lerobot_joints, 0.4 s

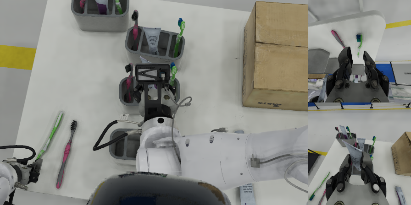R joints 14 -83 -37 -104 80 51 -65, 494 41 264, 91 17 -37, 16 -98 -7, 25. L joints 105 -24 -72 -118 -151 -19 41, 280 321 60, 32 -12 -94, 20 98 -5, 31. Camera 143 -5 1283, 27 3 -96, 11 -99 0
{"right_j1.pos": 13.9, "right_j2.pos": -82.8, "right_j3.pos": -37.3, "right_j4.pos": -104.5, "right_j5.pos": 80.1, "right_j6.pos": 51.3, "right_j7.pos": -65.4, "right_grip.pos": 23, "left_j1.pos": 105.0, "left_j2.pos": -23.5, "left_j3.pos": -71.5, "left_j4.pos": -118.2, "left_j5.pos": -150.9, "left_j6.pos": -18.5, "left_j7.pos": 41.3, "left_grip.pos": 29}

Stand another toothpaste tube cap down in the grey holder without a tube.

{"right_j1.pos": 14.1, "right_j2.pos": -83.0, "right_j3.pos": -37.4, "right_j4.pos": -104.2, "right_j5.pos": 80.1, "right_j6.pos": 51.1, "right_j7.pos": -65.5, "right_grip.pos": 0, "left_j1.pos": 105.0, "left_j2.pos": -23.5, "left_j3.pos": -71.5, "left_j4.pos": -117.9, "left_j5.pos": -150.9, "left_j6.pos": -18.4, "left_j7.pos": 41.2, "left_grip.pos": 29}
